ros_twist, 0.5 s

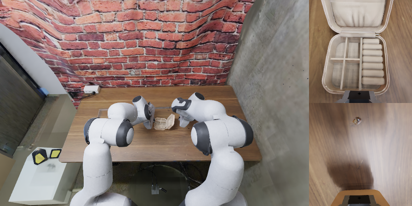R 567 -185 128, 3 34 -94, -99 16 3, 0. L 592 17 68, -5 -37 -93, -99 16 -1, 0. Camera -73 -9 1140, 62 1 -79, -2 -100 -3

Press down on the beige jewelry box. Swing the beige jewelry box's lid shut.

right_twist: {linear: {x: 0.005, y: 0.042, z: -0.048}, angular: {x: 0.00, y: 0.00, z: 0.00}}
right_gripper: {position: 0.000}
left_twist: {linear: {x: -0.001, y: -0.002, z: -0.043}, angular: {x: 0.00, y: 0.01, z: 0.00}}
left_gripper: {position: 0.000}
